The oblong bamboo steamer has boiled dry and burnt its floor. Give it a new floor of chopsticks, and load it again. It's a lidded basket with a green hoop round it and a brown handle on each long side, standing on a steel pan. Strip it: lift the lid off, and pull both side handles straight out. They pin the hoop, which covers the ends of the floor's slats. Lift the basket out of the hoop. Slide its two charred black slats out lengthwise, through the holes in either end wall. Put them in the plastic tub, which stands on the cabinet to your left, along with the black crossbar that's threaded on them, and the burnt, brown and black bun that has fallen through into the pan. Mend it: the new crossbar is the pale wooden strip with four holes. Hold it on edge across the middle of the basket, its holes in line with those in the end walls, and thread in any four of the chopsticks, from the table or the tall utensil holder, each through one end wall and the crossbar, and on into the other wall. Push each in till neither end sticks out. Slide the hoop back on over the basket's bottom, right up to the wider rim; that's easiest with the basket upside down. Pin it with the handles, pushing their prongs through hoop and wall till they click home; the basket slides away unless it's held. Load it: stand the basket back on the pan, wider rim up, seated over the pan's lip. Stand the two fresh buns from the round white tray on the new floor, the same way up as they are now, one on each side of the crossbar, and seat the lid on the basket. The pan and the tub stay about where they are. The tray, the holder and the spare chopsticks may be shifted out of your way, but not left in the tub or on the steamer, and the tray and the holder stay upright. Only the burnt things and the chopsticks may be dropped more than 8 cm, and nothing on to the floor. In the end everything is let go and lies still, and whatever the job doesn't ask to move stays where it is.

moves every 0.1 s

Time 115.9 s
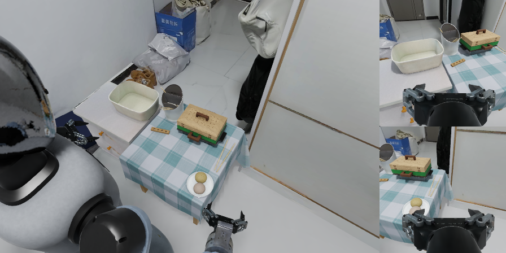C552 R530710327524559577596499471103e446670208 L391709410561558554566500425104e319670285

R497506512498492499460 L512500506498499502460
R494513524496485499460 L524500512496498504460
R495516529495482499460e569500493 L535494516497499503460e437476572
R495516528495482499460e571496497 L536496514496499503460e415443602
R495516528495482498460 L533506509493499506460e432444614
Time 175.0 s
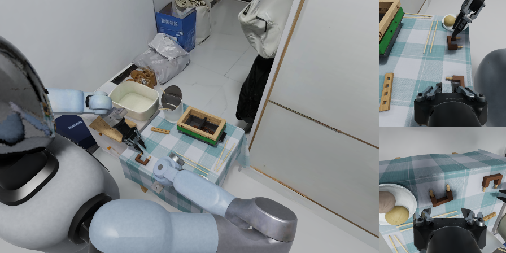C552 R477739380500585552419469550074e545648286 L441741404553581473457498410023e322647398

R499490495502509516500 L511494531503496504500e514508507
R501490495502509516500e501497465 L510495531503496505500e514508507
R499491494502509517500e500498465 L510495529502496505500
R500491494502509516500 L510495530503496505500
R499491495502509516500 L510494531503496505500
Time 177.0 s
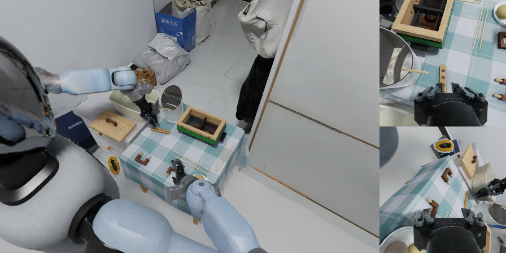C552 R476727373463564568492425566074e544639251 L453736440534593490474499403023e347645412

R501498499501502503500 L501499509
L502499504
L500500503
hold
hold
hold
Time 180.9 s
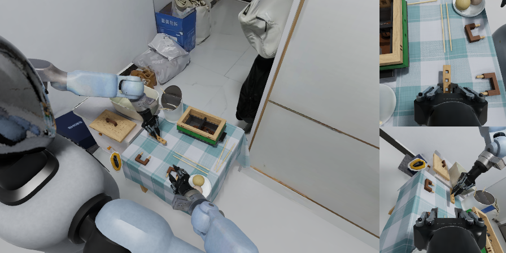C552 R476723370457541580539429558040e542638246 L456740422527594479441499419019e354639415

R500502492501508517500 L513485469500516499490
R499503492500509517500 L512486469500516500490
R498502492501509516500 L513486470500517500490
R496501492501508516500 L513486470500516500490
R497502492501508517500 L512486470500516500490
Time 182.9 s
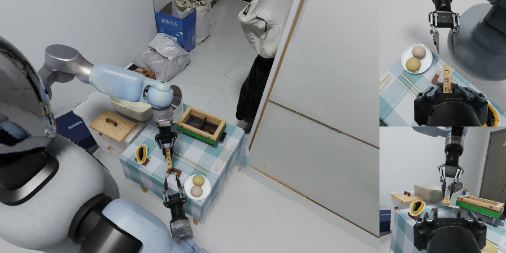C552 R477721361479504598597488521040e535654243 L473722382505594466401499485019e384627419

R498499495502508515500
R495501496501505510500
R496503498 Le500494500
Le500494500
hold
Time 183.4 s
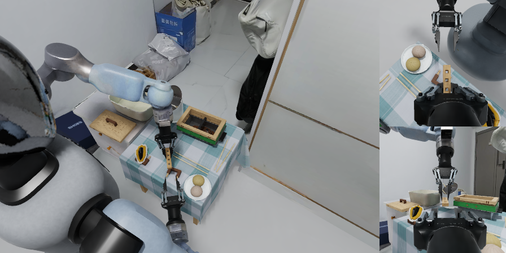C552 R477721360485500599599498515040e534658243 L473722382504594466401499485019e384625419

hold
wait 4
R498500510
R497500518
R498497515
R500498513
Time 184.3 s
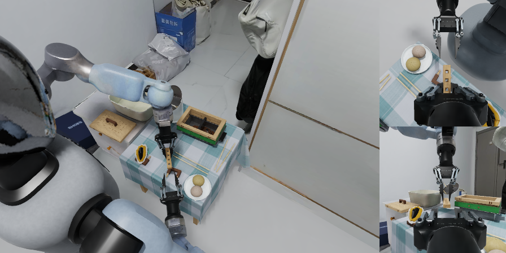C552 R475722365485501599599499515040e533660245 L473722382505594466401499485019e384625419

R499499514
R499498514e495508499
R500498509e494505495
R501500507
R500500507
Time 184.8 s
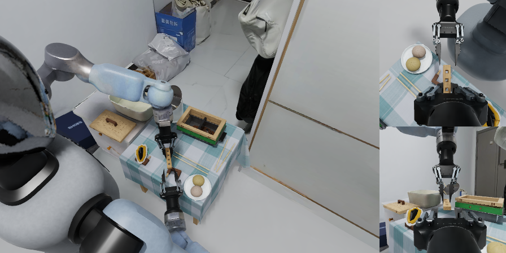C552 R474722370485501599599499515040e532663245 L473722382505594466401499485019e384625419

R500499507
R501498507
R501499508
R501499508e495505496
R501499505e495503495
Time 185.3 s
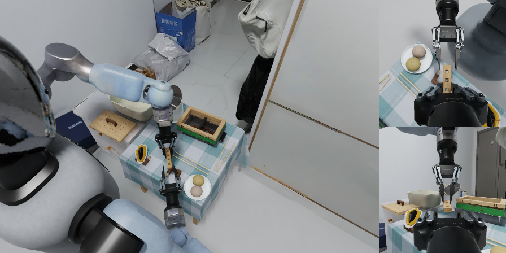C552 R474721373485500599599498515040e531665246 L473722382505594466401499485019e384625419

hold
hold
hold
hold
R500499500500500501460
R500499500500500501460
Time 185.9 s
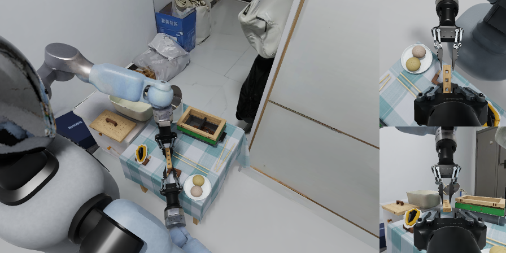C552 R474722373485501599599499515024e530665245 L473722382504594466401499485019e384625419

R500499500500500500472
R499499500500499500481
R499499500500499500481
R499499500500500500481
hold
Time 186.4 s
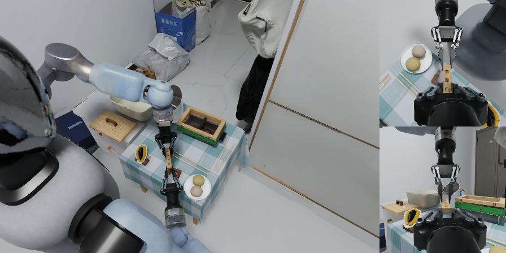C552 R474722373485501599599499515019e530665245 L473722382504594466401499485019e384625419

hold
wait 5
L500500500500500500518
L500500500500500500518
L500500500500500500515
L499500500500500500505
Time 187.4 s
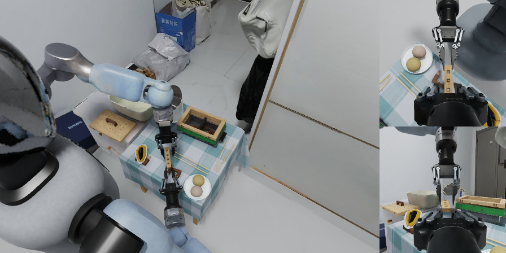C552 R474721374485501599599499515019e530665245 L473722382505594466401499485035e384625419

hold
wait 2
L499487501
L500474502500499500500
L509477512499493498500
L514488520497488497500
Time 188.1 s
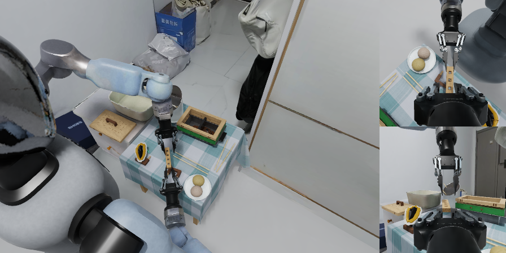C552 R474721373485501599599499515019e530665245 L475714385508593465402501479035e382623419

L516499527497484498500
L517504528496484498500
R501500500497500517490e496502494 L517506527496484498500
R501500500495500535490e495502494 L517506529496483498500
R500497500495500540490 L517506528496484497500
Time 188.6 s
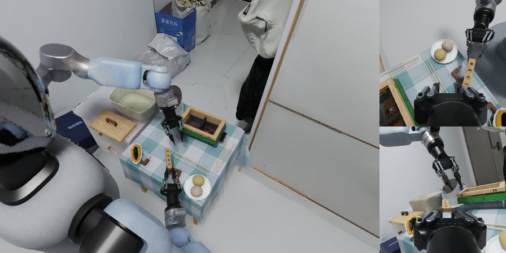C552 R474722373484502599593534514019e529666243 L485715398523590464412503452035e380627419

R499497501495500540490 L516507529496484497500
R500497501495501540490e489505488 L516507528495483498500
R499497501495500540490e486507484 L517506528495483498500
R499497500495500541490 L517506528496484498500
R500497501495501540490 L517506527496484497500
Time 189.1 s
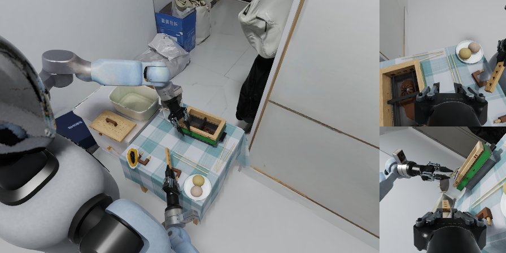C552 R474723373484501599543590506019e525668238 L494717413538586467431503428035e379633418

R499498501495500536490 L515506524496485497500e501519497
R498497501496500531490e489504490 L512506520496488499500e502517497
R499497501497500525490e489504490 L510505516497490499500
R499497501499500514490 L507503509498494499500
R500497501500500503490 L504504506498496499500
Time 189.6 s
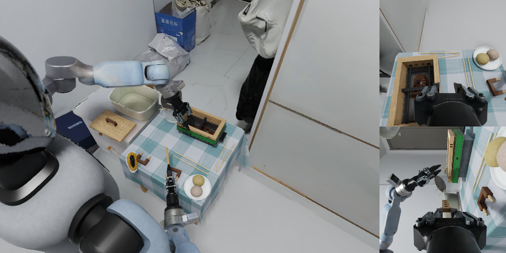C552 R474723373484501599501600500019e522669235 L499718421546583470444501417035e380638417

R500498501 L505504507498495499500
L505504507499495500500
L504503506499496500500
L504502504498497499500
L503503504498497499500
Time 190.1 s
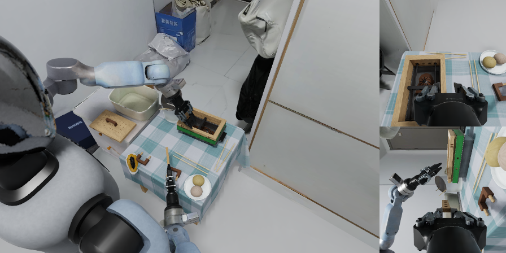C552 R474722373484501599501600500019e521669235 L501718425550582472451501413035e380640417

L503503504499497500500
L504503504499497500500e503497500
L503503503e502496501
L500503502
hold
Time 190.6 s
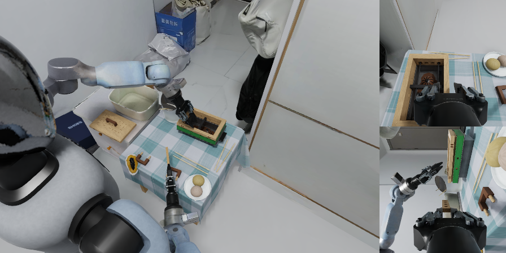C552 R474722373484500599501600500019e521669235 L502719426551582473453500411035e381639417

hold
hold
L500509499
L500515500
L498517499
L498515499
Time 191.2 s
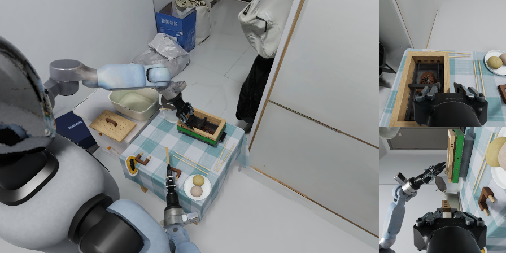C552 R474722373484500599501600500019e521669235 L503723426551582473453500412035e382641417

L499513499
L499512499
L498510500
L499509500
L499509500
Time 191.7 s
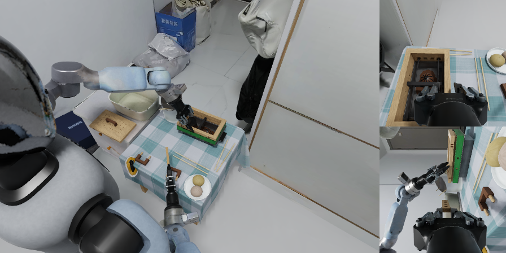C552 R474722373484500599501600500019e521669235 L503727427551582473453500412035e383643416

L499509499
L499509499
L499507499
L498505499
L499503500
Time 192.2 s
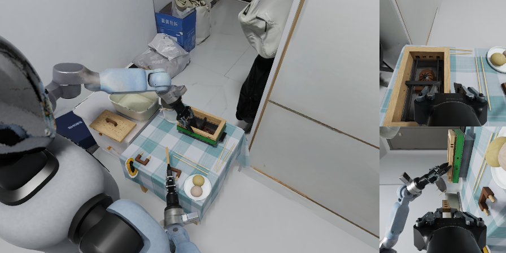C552 R474722373484500599501600500019e521669235 L503729426551582473453500412035e383644416

L499503499
L499503499
L499502499
L499502499
L499502499
L499502499
L499502499
L499502499
L499502499
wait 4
L500500500500500500465
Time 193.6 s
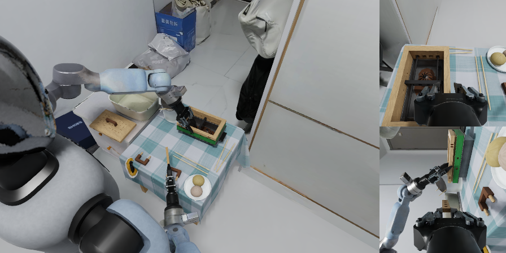C552 R474722373484500599501600500019e521669235 L503730426551582473453500412035e383644416

L500500500500500500465
L500500500500500500477
L500500500500500500486
L500500500500500500486
L500500500500500500486
L500495500
L500490500
L500485500
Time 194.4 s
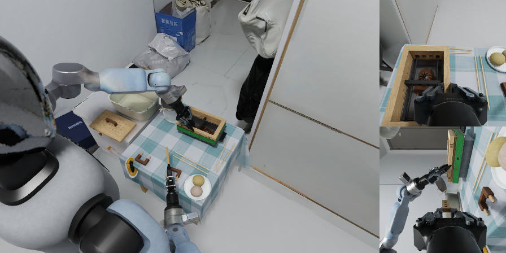C552 R474722373484500599501600500019e521669235 L502729426550582473453499412015e383643416

L501482501
L502478501
L503475501
L504468502
L503464501
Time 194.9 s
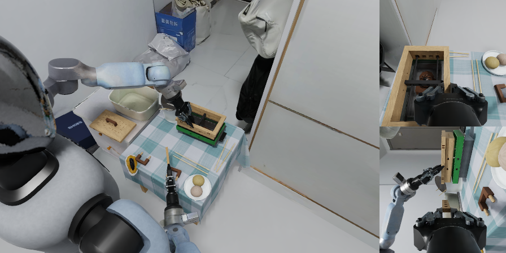C552 R474722373484500599501600500019e521669235 L501720426550582473453499412015e381639417

L504473502
L504486501
L502495500
L502496500
L502495500
L502495500
L502496500
L502496500
L502495500
L502495500
L502496500
L502495500
L502495500
L496482497
L490469493
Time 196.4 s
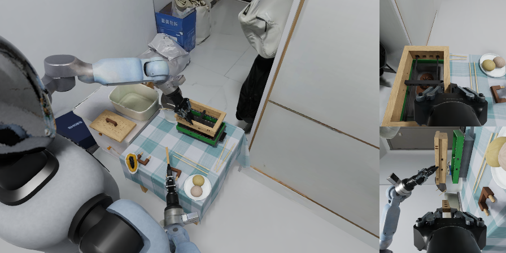C552 R474722373484500599501600500019e521669235 L500713425550582473454499411015e378636418

L489460494
L489460493
L482466497501500499490
L477470502
L473478509502500499490
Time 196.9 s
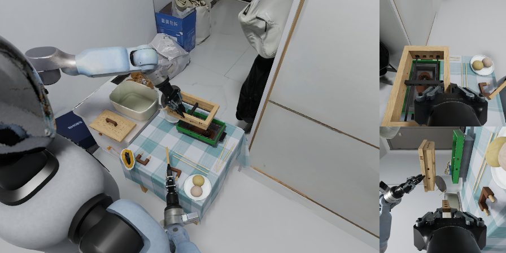C552 R474722373484500599501600500019e521669235 L491700424550583473454499411015e367630419

L472485513e474481499
L470491515502500500490e476482498
L469494517
L470494516502500501490
L470495517
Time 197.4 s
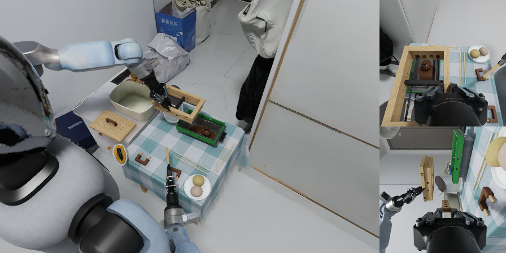C552 R474722373484500599501600500019e521669235 L475697431548584475454500411015e355624417

L471494517502500500490
L470494517502500501490
L470493516
L471493517502500500490
L469495519
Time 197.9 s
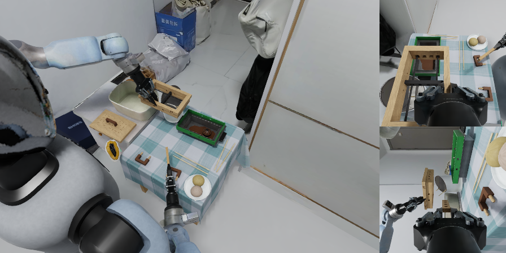C552 R474722373484500599501600500019e521669235 L457697440546586477454501411015e343621414

L470494517502500500490
L470495519502499501490
L470494519
L470494519502499500490
L469495520503499501490
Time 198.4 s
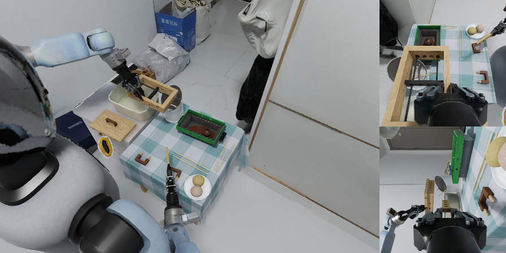C552 R474722373484500599501600500019e521669235 L442696447545587479454502411015e335620411

L470494519
L470494519502500500490
L469495520502500501490
L469495520503500501490
L471496521504500502490
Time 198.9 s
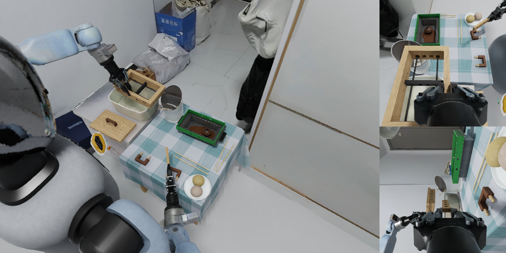C552 R474722373484500599501600500019e521669235 L424696456541589482452504412015e329619407

L471498522505500502490
L472499522506501503490
L471500523506502504490
L474501524507503505490
L473502525508502506490
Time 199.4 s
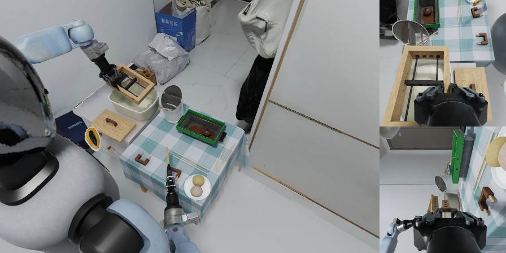C552 R474722373484500599501600500019e521669235 L409699467532594490448509415015e326618406

L474502524509503506490
L475502524510504506490
L485498519512506507490
L494495513513508508490
L504491506513511508490
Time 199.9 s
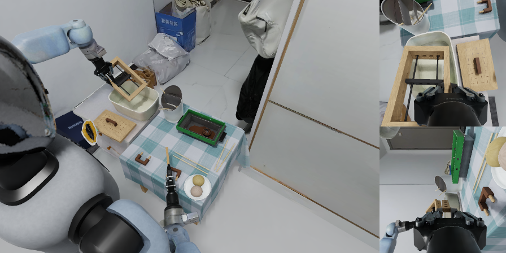C552 R474722373484500599501600500019e521669235 L399700476517598507437516424015e325616405

L506491504514511509490
L508491503514511509490
L508491501513511508490
L509491501514511508490
L509491501514512508490
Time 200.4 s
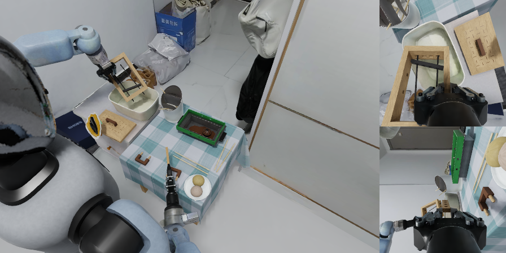C552 R474722373484500599501600500019e521669235 L400698478503596529420520443015e325614404

L509492499513512507490
L509492500513512507490
L510492498514513507490
L511492497514513506490
L511493495513513505490
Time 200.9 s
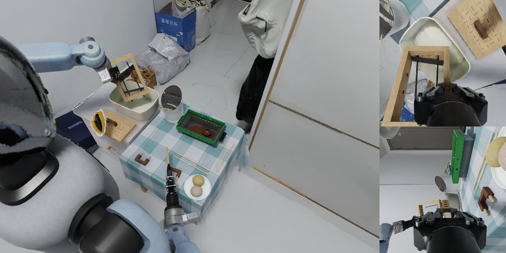C552 R474722373484500599501600500019e521669235 L403695478499585552407518468015e323613403

L511493495513514504490
L511493494512514504490
L511494493512514504490
L512494494513515504490
L511495493512515504490
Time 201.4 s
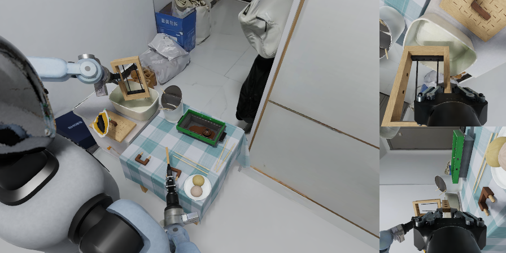C552 R474722373484500599501600500019e521669235 L408692477508571570401514497015e319614400

L510497492512514505490
L510496492512514505490
L510497492512514504490
L509496493512514504490
L508498493511512504490
